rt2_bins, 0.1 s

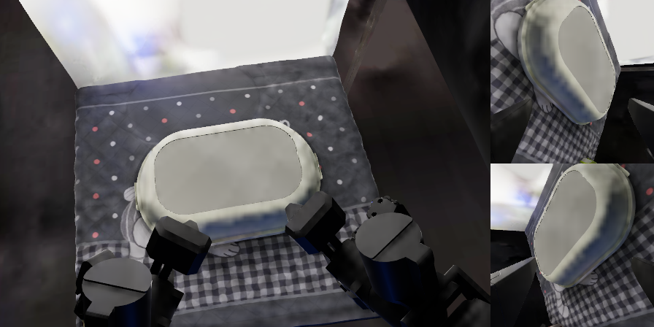R 339 -65 135, 73 33 -59, -39 -51 -77, 86. L 337 111 135, 74 -32 -60, 41 -48 77, 85. Camera 168 53 691, 45 -8 -89, -17 -99 0

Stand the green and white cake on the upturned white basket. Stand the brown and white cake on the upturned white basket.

0 121 117 129 96 128 151 2 121 141 129 160 131 109 0
